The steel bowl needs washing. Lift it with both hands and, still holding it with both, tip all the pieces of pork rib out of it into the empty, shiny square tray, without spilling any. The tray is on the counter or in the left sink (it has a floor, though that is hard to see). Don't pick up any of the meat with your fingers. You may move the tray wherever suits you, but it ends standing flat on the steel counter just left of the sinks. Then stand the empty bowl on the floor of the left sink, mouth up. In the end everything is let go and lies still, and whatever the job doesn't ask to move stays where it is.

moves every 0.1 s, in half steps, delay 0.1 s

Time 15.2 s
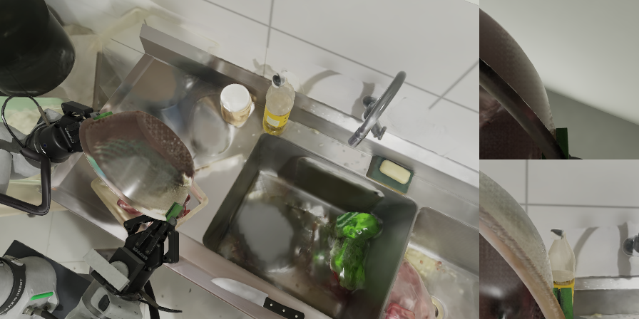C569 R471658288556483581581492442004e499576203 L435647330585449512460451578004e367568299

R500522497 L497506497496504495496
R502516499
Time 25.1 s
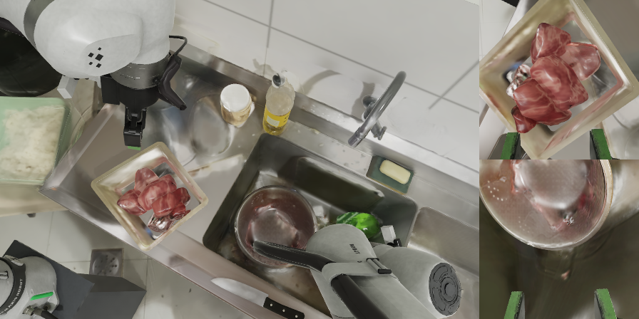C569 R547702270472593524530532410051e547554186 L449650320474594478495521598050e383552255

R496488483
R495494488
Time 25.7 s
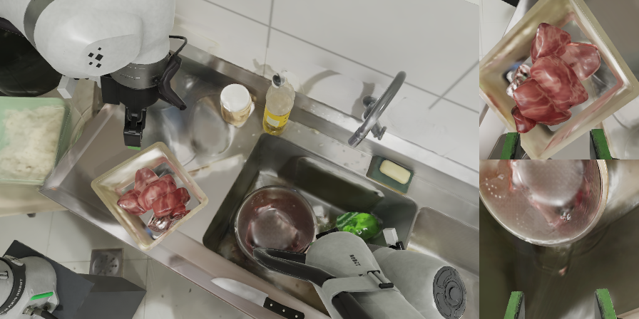C569 R547701268472594522530530410051e547553184 L449649320474594478495521598050e383552255

R496490495
R497492497
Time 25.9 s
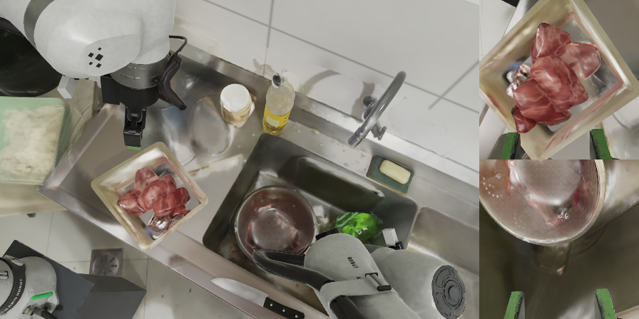C569 R546701268472594522530530410051e547553183 L449650320474594478495521598050e383552255

R499494498
hold
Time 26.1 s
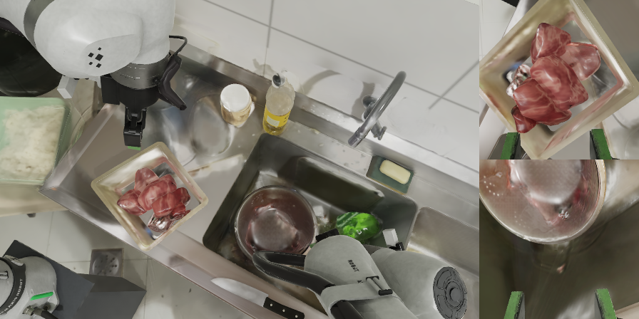C569 R546700268472593522530530410051e548553183 L449650320474594478495521598050e383552255

hold
hold
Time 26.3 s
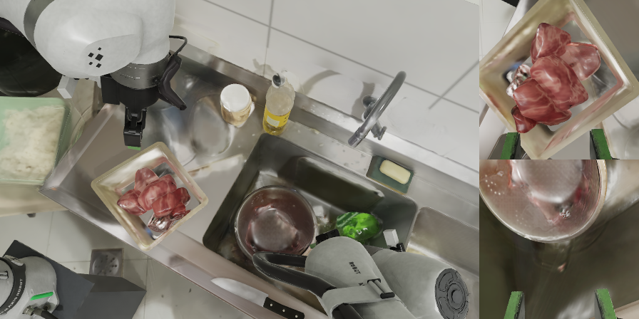C569 R546700267472593522530531410051e548553182 L449650320474594478495521598050e383552255

R500504503
R500504503
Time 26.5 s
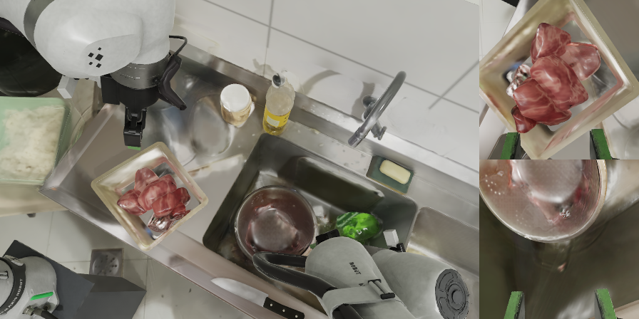C569 R546700267472593522530531410051e548553182 L449650320474594478495521598050e383552255

R500504503
R500504503
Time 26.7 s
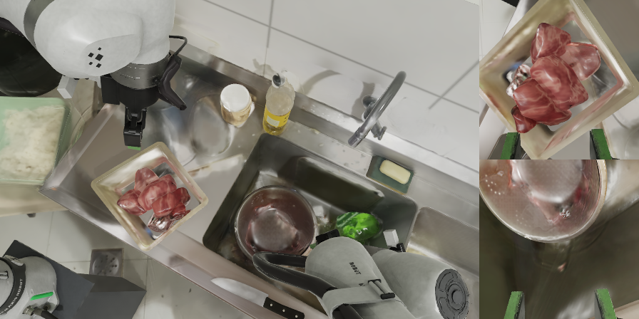C569 R546700267472593522530531410051e548553182 L449650320474594478495521598050e383552255

R500504503
R500504503
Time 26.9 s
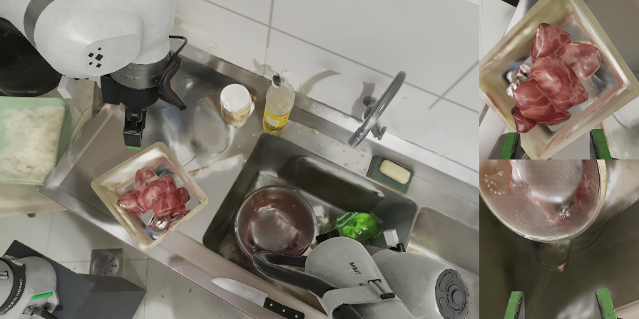C569 R546700267472593522530531410051e548553182 L449650320474594478495521598050e383552255

R500504503
R500504503
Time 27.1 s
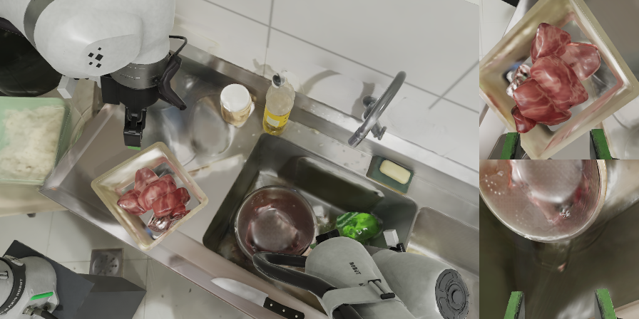C569 R546700267472593522530531410051e548553182 L449650320474594478495521598050e383552255

R500504503
R500504503
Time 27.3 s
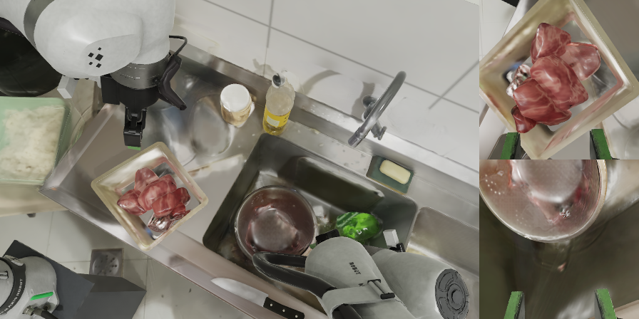C569 R546700267472593522530531410051e548553182 L449650320474594478495521598050e383552255

R501504502
R503504503
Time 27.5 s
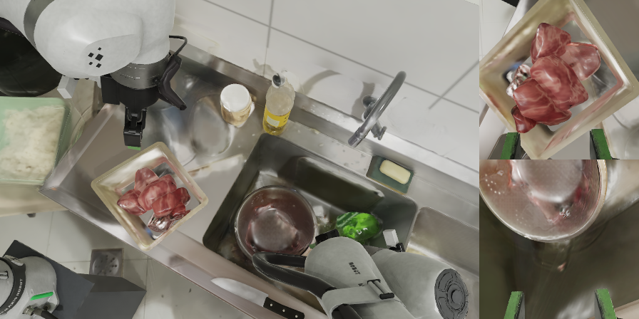C569 R546700267472593522531531410051e548553182 L449650320474594478495521598050e383552255

done
